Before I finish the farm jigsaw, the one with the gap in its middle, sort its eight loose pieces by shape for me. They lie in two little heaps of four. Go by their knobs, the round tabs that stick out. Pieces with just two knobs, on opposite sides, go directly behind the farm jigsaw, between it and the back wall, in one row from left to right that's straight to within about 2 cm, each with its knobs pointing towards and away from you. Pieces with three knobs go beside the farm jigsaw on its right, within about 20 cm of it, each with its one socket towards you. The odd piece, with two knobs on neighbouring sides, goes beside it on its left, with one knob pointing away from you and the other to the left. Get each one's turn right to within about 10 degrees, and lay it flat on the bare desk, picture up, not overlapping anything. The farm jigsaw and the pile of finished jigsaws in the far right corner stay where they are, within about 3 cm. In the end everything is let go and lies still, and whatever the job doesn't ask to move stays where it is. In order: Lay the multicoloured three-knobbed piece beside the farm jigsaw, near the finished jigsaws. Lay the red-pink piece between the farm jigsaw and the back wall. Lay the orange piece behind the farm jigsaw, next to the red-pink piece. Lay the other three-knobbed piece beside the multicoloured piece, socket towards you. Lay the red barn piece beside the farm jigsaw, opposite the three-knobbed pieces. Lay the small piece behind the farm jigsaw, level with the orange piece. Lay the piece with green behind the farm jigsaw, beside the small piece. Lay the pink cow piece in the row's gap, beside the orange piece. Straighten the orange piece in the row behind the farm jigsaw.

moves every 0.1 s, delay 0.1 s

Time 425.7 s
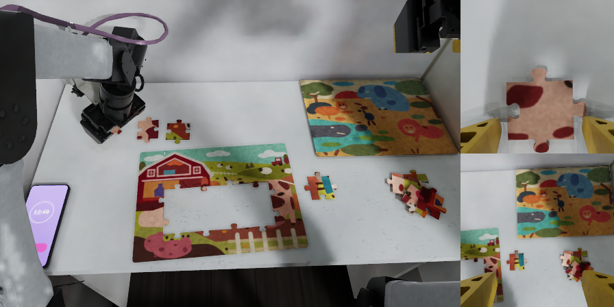C556 R566565334500586550600500500063 L439640359464590525560502580061

R534485543514517496500 L500464502500505499500
R535484543514517496500 L500457503501509498500
R527486533511513496500 L500460503501509497500
R519488523509509497500 L502465504500515495500
R511490512506506498500 L502473504499520493500
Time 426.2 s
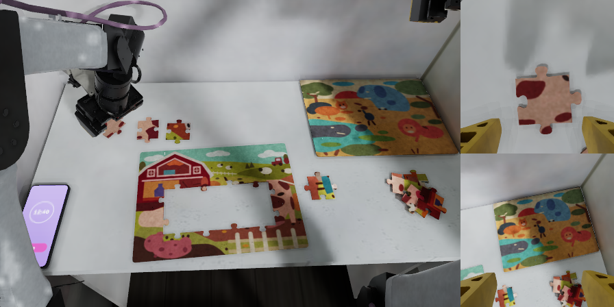C556 R577564348512580558599497484063 L439633359466591525565504576061

R508491507505504498500 L501478502497525493500
R507492505504503499500 L503477502496528492500
R507492505504503499500 L504478501496530492500
R506493505503503499500 L505477501496531492500
R506493505503503499500 L506475503496532493500
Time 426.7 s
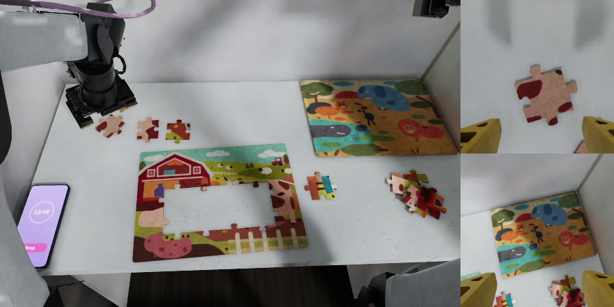C556 R577563348513580559598497482063 L438632359478595524582505557061

R505493505503502499500 L506473505497532493500
R505494505503502499500 L506472505497532493500
R505494505503502499500 L505475503496531494500
R505494505503502499500 L504478501495531494500
R505494505503502499500 L504481499494531495500
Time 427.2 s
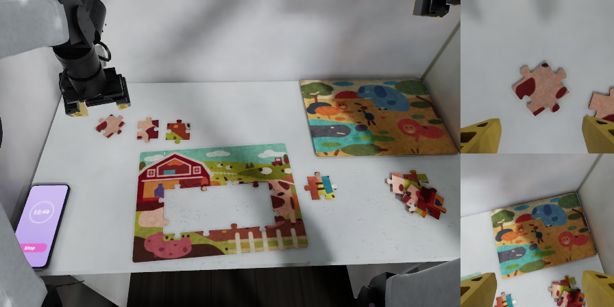C556 R577563348513579559598498482063 L439626359491597522597503526061

R505494505503502499500 L503486498492531495500
R505495504503502499500 L503490496491531496500
R504496503 L502492495491532497500
R503498502 L501492493491531497500
L499493494491531497500
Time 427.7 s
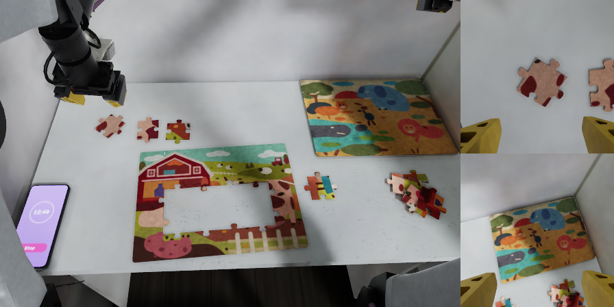C556 R578562349514578561598497481063 L438623360498599514600504492061

L498494494491531497500
L498497494491531498500
L499498493492531498500
L499501493492529499500
L499504494493527499500
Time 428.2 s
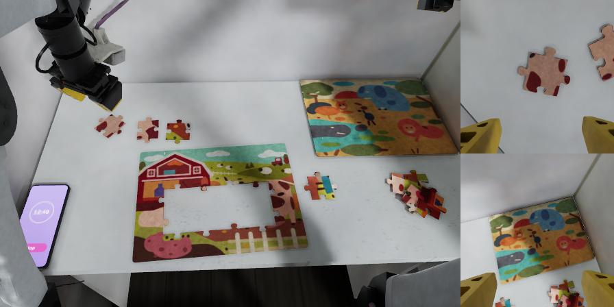C556 R579561349515578561598497480063 L436624359499600503589502455061

L498507496495519499500
L499508497497512498500
L500507499499507497500
L500507499500504497500
L500509499500502497500
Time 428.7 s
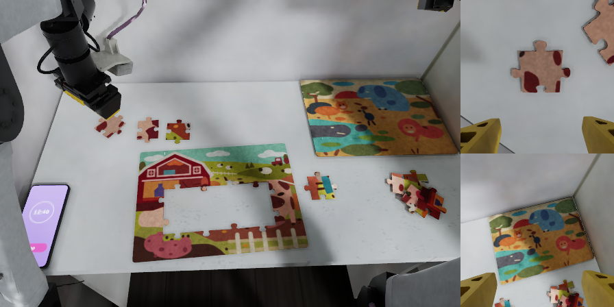C556 R579561349515578561598497480063 L436627358498600499581501442061

L500510499500502497500
L500509500500501497500
L501508500500501497500
L501505500500501497500
L501503500500501497500
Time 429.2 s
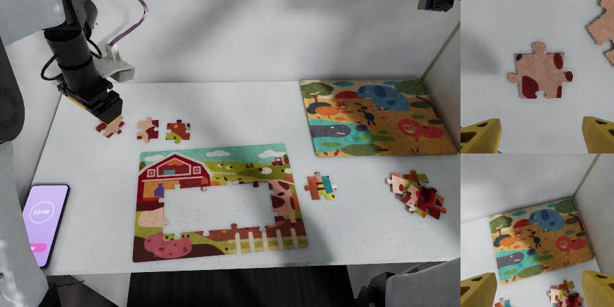C556 R579561349515578561598497480063 L436630357498600499581501441061

L501501500500501497500
L501501499500501497500
L501501499500501497500
L501501498499501497500
L501500499500501497500
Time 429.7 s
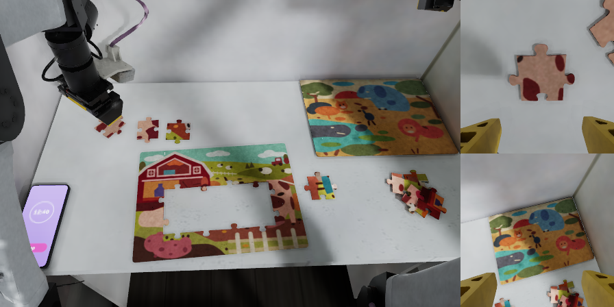C556 R579561349515578561598497480063 L436631358498600499581501441061

L501500499500501496500
L501500499500501496500
L501500498499501497500
L501500498499501497500
L501500498499501497500
L502500498499501497500
L501507498499501497495
L501514497499501496495
L500520497499500496500
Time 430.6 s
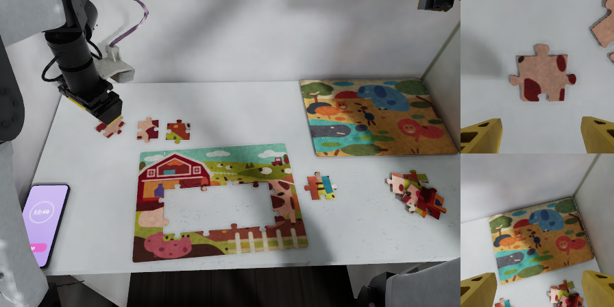C556 R579561349515578561598497480063 L436632358498600499581502441057

L500521497500500497500
L499516500501500497500
L500512502501500497500
L500509504502500497500
L500510502501501497500
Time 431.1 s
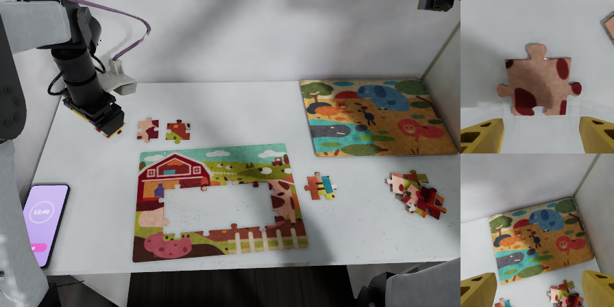C556 R579561349515578561598497480063 L435638356498600498581501441057

L501510500500501497500
L501510500500501496500
L501508500500500496500
L501507499500500497500
L501504500500500497500
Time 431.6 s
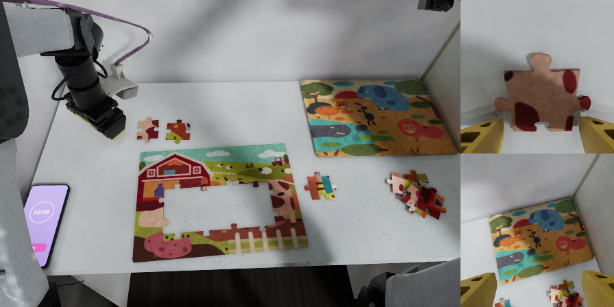C556 R579561349515578561598497480063 L435642357498600499581501441057

L501504499500501497500
L501503498499501497500
L501504498499501497500
L501504498499501496500
L502504498499501496500
L502503498499501496500
L501503498499500497500
L501503498499500497500
L501503498499500497500
L501503498499500497500
L501503498499500497500
L501503498499500497500
L501503498499500497500
L501503498499500497500
L501502498499500497495
L501500498499500497495
L501500498499501498491
L500500498499501498491
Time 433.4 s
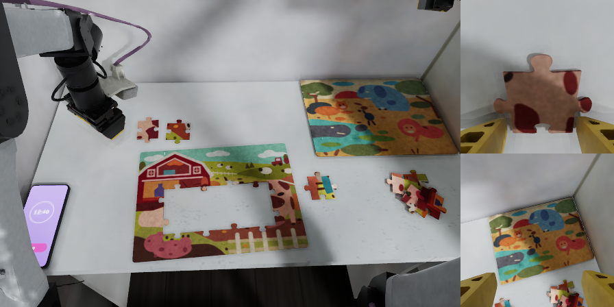C556 R579561349515578561598497480063 L435642357499600499581500441051

L500500499500501498491
L500500500500501498491
L500500500500500499492
L500500500500500499495
L500500500500500499495
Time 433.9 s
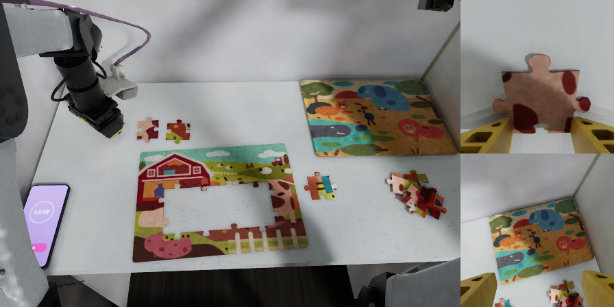C556 R579561349515578561598497480063 L435642357499600499581500441043

L500486500500500499506
L500473500
L506451497500498499500
L511432496501496499500
L524437489502494499500
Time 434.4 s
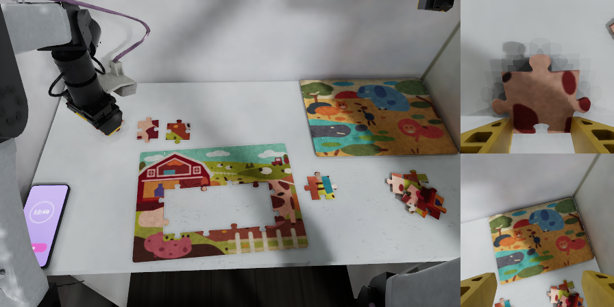C556 R579561349515578561598497480063 L435638357499600497581499442043

L535446482502493499500
L544459477502493499500
L534473479500494499500
L531482479500492499500
L533485480501491499500
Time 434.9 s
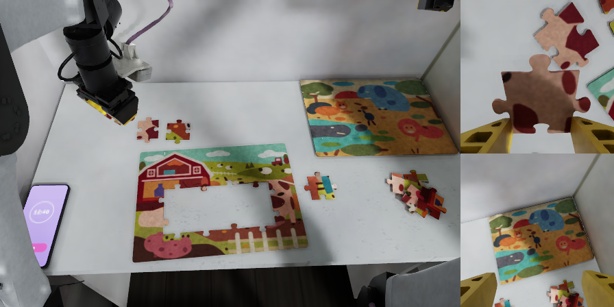C556 R579561349515578561598497480063 L448626352499600497584500445043

L538484478502490499500
L533481486504492498500
L534481488506492498500
L535482487506490498500
L540484483505489498500
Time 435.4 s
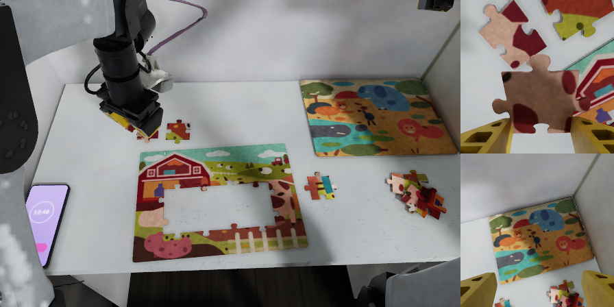C556 R579561349515578561598497480063 L460626343498600495588499453043

L534483488505492498500
L535483488505492498500
L535484486505490497500
L539484483504489497500
L533484486504491497500
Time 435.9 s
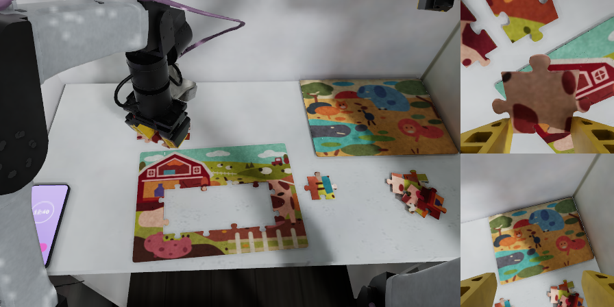C556 R579561349515578561598497480063 L473626337497600496591501459043

L534484486504491497500
L535484485504490497500
L539484482504490497500
L533484485504492497500
L534484485504491497500
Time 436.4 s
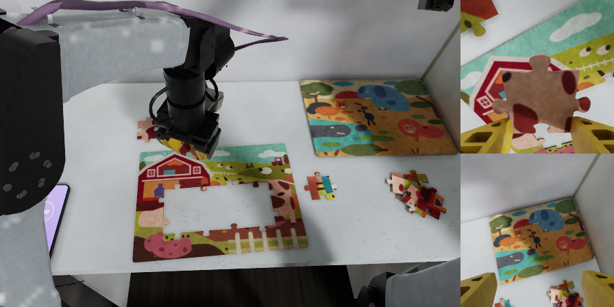C556 R579561349515578561598497480063 L487626331497600496594501465043

L535484485503490497500
L540484485503489497500
L534484488503492497500
L535487487502491497500
L534491484500490498500
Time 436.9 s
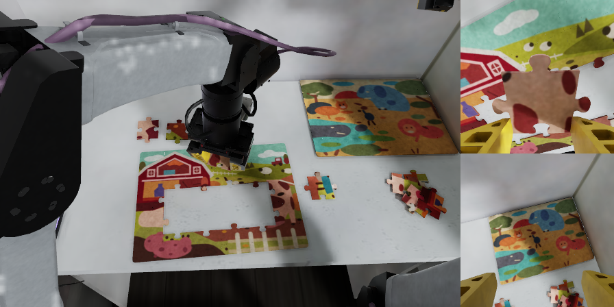C556 R579561349515578561598497480063 L501623324499600499596501472043

L539492482500489499500
L533492484500492499500
L533492483500492499500
L533492482499491499500
L538492481499489499500
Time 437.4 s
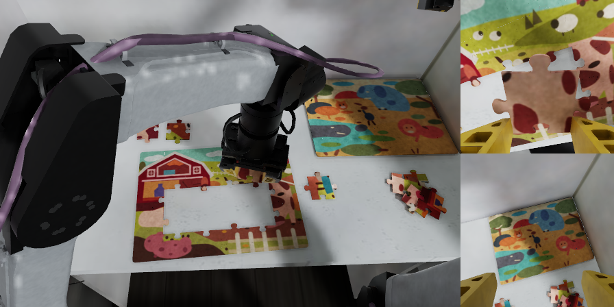C556 R579561349515578561598497480063 L514624318499600500598501479043

L531492484499491499500
L531492481499492499500
L531491481499491500500
L537491480499490500500
L529493482499492500500
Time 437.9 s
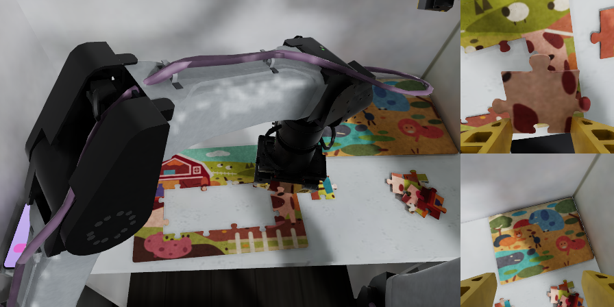C556 R579561349515578561598497480063 L528623312500600500599500487043

L528494480498492500500
L528493479498491501500
L536492479499490500500
L527493482499492501500
L523503479498492502500
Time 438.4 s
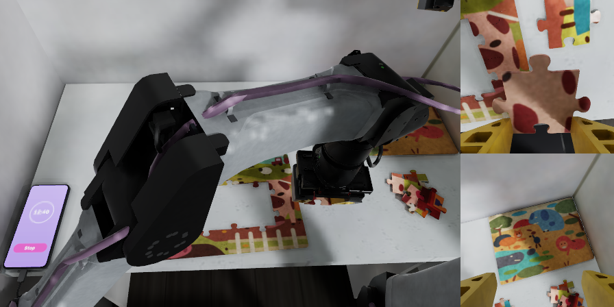C556 R579561349515578561598497480063 L545624305502600501600498495043

L520511481498491502500
L523517482498490502500
L517512487498492501500
L510513490499494500500
L504512493499495500500
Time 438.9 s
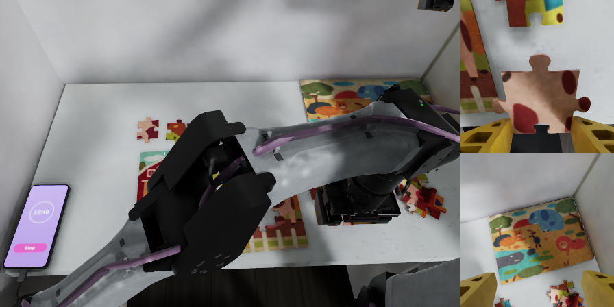C556 R579561349515578561598497480063 L552631300499600500600501503043

L503513496499496499500
L504512497500497498500
L503509497
L503507497
L504503498
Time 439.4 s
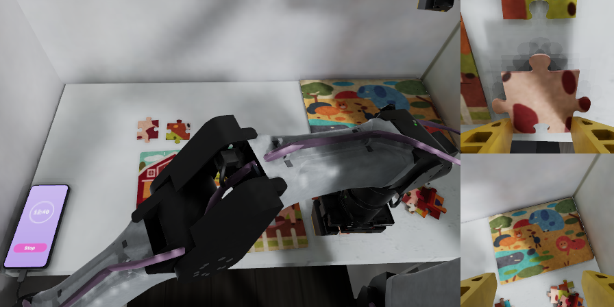C556 R579561349515578561598497480063 L552638299498600500600502506043

L503503498
L502504497
L501504497
L502503497
L501502497
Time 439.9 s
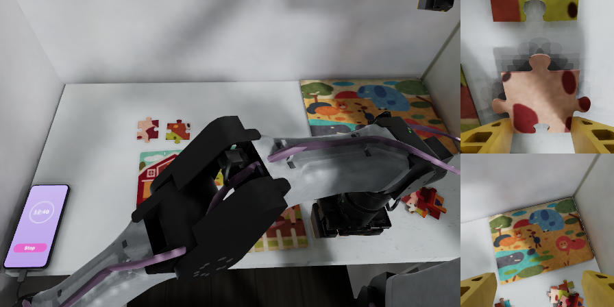C556 R579561349515578561598497480063 L552641300499600500600501507043

L502501497
L501500497
L501498497
L500498497
L499498496
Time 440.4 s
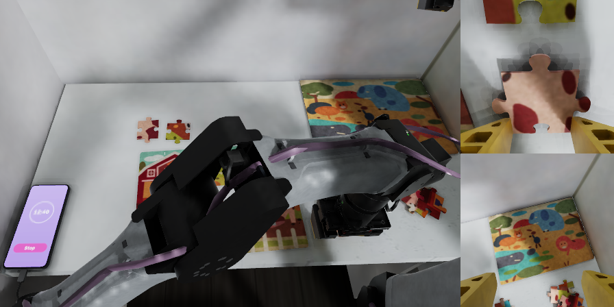C556 R579561349515578561598497480063 L553642300500600500600500507043

L499498496
L499498496
L499498496
L500498496
L500497497
L500497497
L500497497
L500497497
L500497497
R504510494496495500500 L500497497499500501514
R507520488492489501500 L500497497499500500513
R511531482488483501500 L500484497499499500508
R508540477484477502500 L500470497
R502541478483475502500 L496456499500498499500
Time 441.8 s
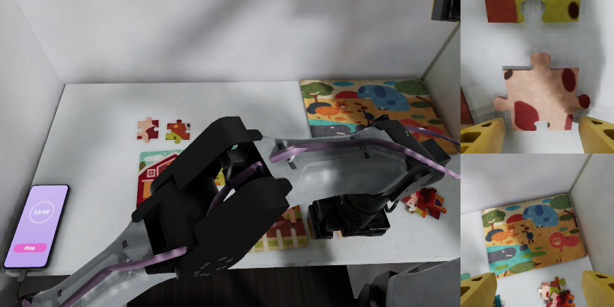C556 R584565346513580558599495485063 L553641300500600500600500507056

R498538480484475503500 L492448501501496498500
R495535481485477503500 L485446502501495498500
R496534480486478503500 L479440506503493496500
R496533479486479502500 L474437513505492493500
R497533478486479502500 L467439517505491493500
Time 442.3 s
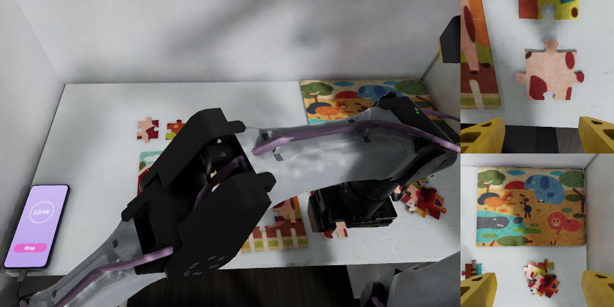C556 R589576340502589547600494508063 L550630300500600500599500511056

R497533478486480502500 L463449520506491493500
R498533477486480502500 L464458521506491494500
R498533477486480502500 L463464521507491494500
R495525482489484503500 L478471516506494494500
R496524481489485503500 L477470516507494494500
